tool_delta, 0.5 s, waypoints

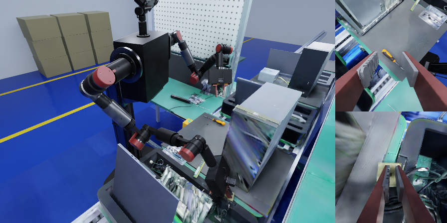R 265 735 444, 49 84 -24, -43 0 -90, 9. L 327 556 996, 1 83 -56, -100 0 -1, 36. Base. Camera 857, 0 56 83, 100 0 0

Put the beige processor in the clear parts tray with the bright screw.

R497512504500500500499 L500500500500500500501 B500500500
